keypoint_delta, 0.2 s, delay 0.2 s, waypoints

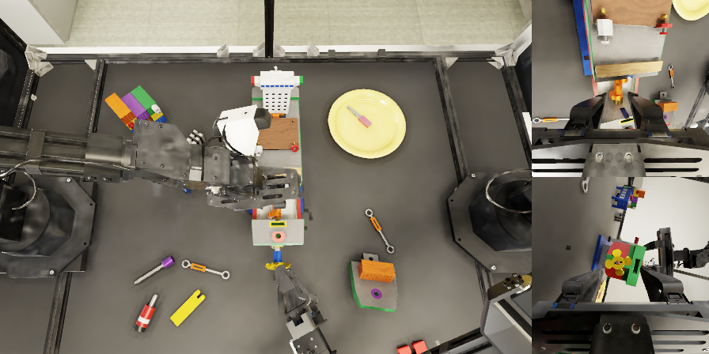R 29 592 15, -45 15 88, -25 -97 3, 63. L 4 568 143, 32 94 5, 95 -33 1, 34. Camera 684, -1 95 32, 100 1 0

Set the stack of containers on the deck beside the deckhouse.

R565356549587564458633652506 L383465552451519436457501516
